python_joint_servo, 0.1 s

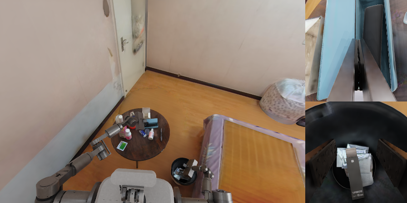R joints 110 -74 -81 -45 48 64 -95, 456 -379 299, 29 44 -85, 87 -48 5, 51. L joints -141 -103 144 -41 -41 44 46, 757 4 626, 42 -51 -75, -91 -19 -38, 0. Camera -114 -56 1858, 69 1 -72, 5 -100 3
right.servo_j([1.913, -1.284, -1.414, -0.793, 0.838, 1.121, -1.663])
right.gripper.move(0.051)
left.servo_j([-2.468, -1.790, 2.509, -0.710, -0.713, 0.768, 0.804])
left.gripper.move(0.000)

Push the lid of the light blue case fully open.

left.servo_j([-2.471, -1.796, 2.505, -0.693, -0.719, 0.760, 0.815])
